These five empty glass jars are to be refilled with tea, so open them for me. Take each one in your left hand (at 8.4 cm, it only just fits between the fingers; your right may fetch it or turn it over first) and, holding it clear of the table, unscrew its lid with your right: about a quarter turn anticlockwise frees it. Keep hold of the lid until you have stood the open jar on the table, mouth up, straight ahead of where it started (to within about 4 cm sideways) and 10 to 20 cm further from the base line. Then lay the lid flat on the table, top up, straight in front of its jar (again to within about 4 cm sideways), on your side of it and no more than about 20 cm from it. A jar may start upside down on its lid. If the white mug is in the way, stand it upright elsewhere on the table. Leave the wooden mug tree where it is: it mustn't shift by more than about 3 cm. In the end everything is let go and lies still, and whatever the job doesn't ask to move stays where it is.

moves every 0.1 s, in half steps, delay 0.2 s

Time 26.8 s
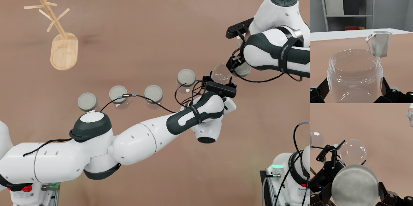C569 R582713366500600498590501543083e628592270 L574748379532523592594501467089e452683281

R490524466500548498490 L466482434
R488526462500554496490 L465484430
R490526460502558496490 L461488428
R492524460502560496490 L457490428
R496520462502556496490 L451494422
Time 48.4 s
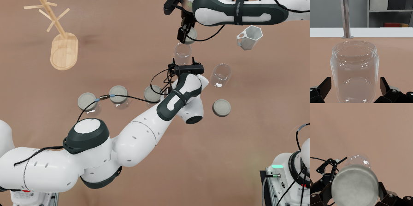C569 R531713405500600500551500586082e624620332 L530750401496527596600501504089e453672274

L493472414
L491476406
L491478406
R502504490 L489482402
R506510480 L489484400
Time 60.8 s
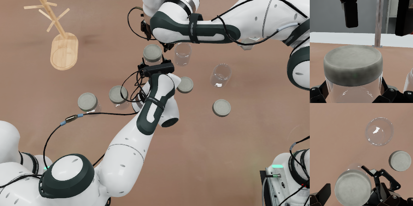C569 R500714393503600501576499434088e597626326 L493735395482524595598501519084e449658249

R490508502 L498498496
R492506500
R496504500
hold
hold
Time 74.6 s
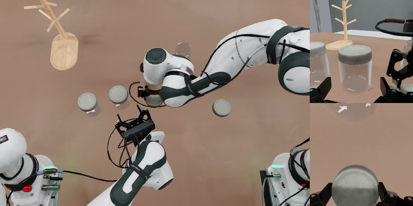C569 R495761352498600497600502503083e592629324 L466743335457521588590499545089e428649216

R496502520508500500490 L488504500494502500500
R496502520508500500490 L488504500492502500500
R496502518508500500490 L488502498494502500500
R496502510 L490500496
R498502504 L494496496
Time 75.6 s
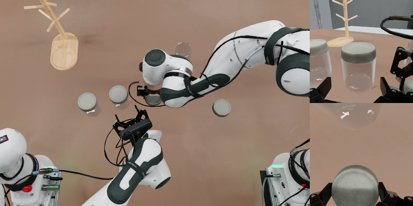C569 R495761354498600501600502503083e591630324 L463744335457525586589500545089e427646216

L504494504
L502496504
L502498504
L502498504
hold
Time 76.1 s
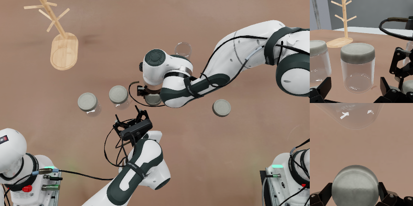C569 R495761354498600501600502503083e591630324 L464743334457525587590500544089e427645216

hold
R500500500500500500514
R500498500500500500506
R500488500500500500506
R500478500
R502466500
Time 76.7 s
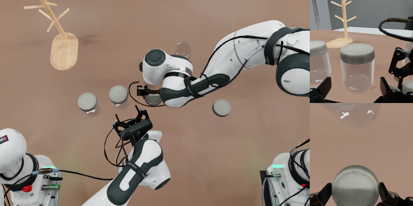C569 R495761354498600501600502503087e591629324 L464743335457525587590500544089e427646216

R502454498
R510430494
R518408492
R536396490496500496500 L500504510
R554390486494500496500 L496506518
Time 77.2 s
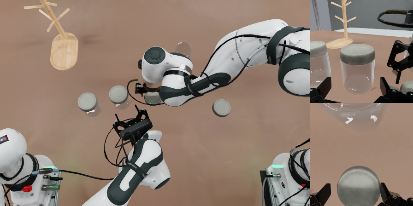C569 R493757356496600503600504503088e592627323 L464743335457524587590500544089e427646216

R568394482494498494500 L492508528
R576400479494496494500 L488514536
R578402477494494496500 L484516544
R578404475494494496500 L480518548
R564430474496494496500 L484516536
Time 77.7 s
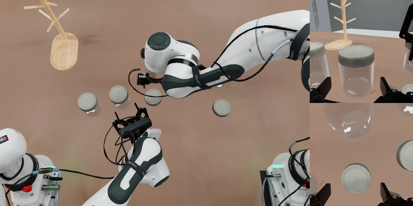C569 R497739358497600503600503501088e599617318 L463743338458522588590500544089e428648216

R564430476496494496500 L484516534
R564428474494494496500 L484516532
R568418476494494496500 L482516536
R558432480496496496500 L484514528
R554426488496500498500 L482516530
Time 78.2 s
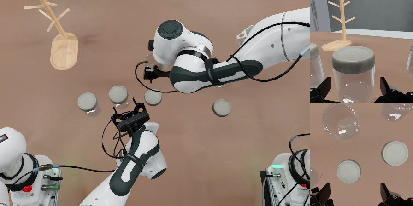C569 R505725357497600503600503501088e607608311 L460745344457522588590500544089e430650218

R548422490494506498500 L482516532
R546412496492508500500 L480518536
R528410512490518502500 L476518536
R506412526488526506500 L476518532
R494430522488524506500 L480516524
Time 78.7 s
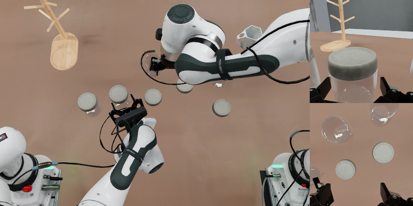C569 R511712359497600502600504495088e612602304 L458746350457522588590501544089e432652219

R476440530486532508500 L486512514
R466448536484538508500 L490510508
R468464528484532508500 L494508504
R458464534482534508500 L494508502
R450462538482536510500 L494508502
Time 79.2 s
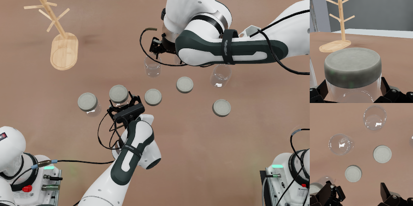C569 R510699367493600502597508476088e614601303 L456747353457522588590501544089e434653220

R456470526484530508500 L494508502
R454466526484528508500 L494508502498498496460
R454466526484530508500 L494506500498498496460
R458466522484528508500 L496506498498498496460
R460470518484524508500 L498506498498498496460
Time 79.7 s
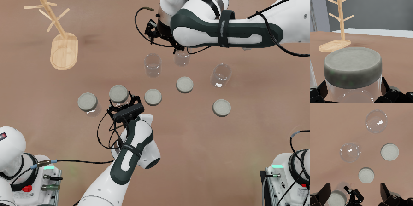C569 R504693376488599500589511456088e611605309 L455748353458523588590501543086e434653220

R458488504486514506500 L498488496498498498460
R452506492488506504500 L498472496498500498460
R434526482490502502500 L508448514496502502490
R420540477490500500500 L514426530494504506490
R434534482492500500500 L512434524494504508490e490464504
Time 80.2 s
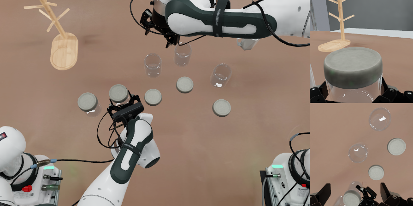C569 R498690381484599498582513445088e608609313 L455747354458523588590500543085e434653221

R430538487 L518446536490506514490e500476512
R430542491 L522458550490510518490
R430540493 L528464558490512520490
R430550491 L528468564492510520490
R434554492 L528470560494508520490
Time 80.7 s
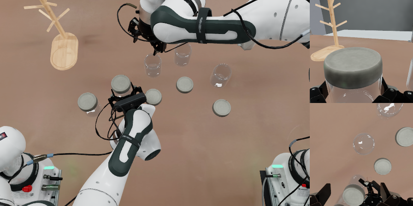C569 R486697378483598496582511444088e600616318 L459738362462524589592504539085e434649223

R444552492 L532470552496508518490
R456538496 L532474536498508516490
R466532498 L532474526500506512490
R474526500 L528476518500506512490
R478522498 L528476516502506510490
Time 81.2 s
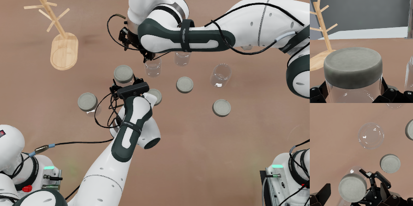C569 R477707376484599494582510444088e593624321 L461736371464526590593513534085e438649229

R480520498 L526476516502506510490
R480518496 L524476516502504510490
R482514496 L522476516502504510490
R484514496 L520476514504502508490
R486514496 L520478512504502508490
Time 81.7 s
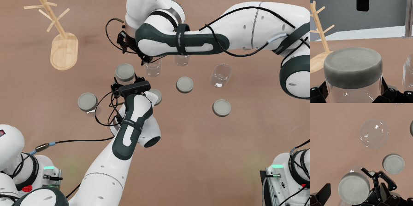C569 R475712376484599494582510444088e591627322 L462736373465526590594515532085e439649229

R486516498 L520478512504502508490
R488512498 L520478510504502508490
R488508498 L520478510504502508490
R490502498 L516480510504502508490
R490498498 L510484508504500506490
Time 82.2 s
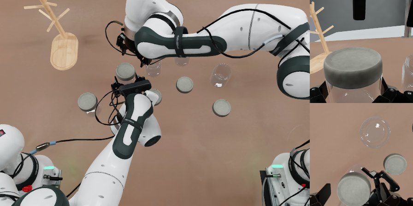C569 R474715375484599494582510444088e590628322 L463735373465526590594516531085e439649230

R490498498 L504490504
R490498498 L500496502
R492498498
R494500498
L496502498
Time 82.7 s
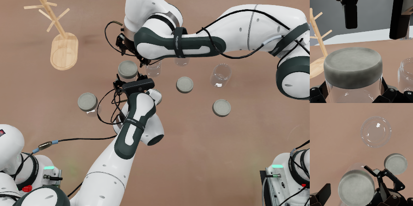C569 R473715375484598495582511444088e590629322 L465733374465524591593518531085e439649230

L498502496
L498502496
L498502496
R502498498 L498502496
R502498496 L498502496
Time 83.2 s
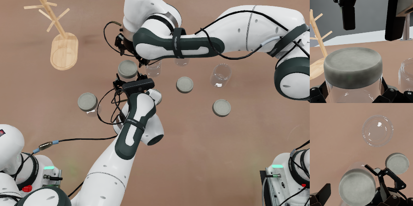C569 R472715375483598495582511444088e589630322 L465733375465523591593518531085e439650230

R502498496 L498502496
R502500496 L498502496
R502498496 L498502496
L498502496
L498502496
R500514502 L498502496
R498528508 L498502496
R496542508 L498502496
R492552510 L498502496
R486554506 L498502496
R480550504 L498502496
R482536504
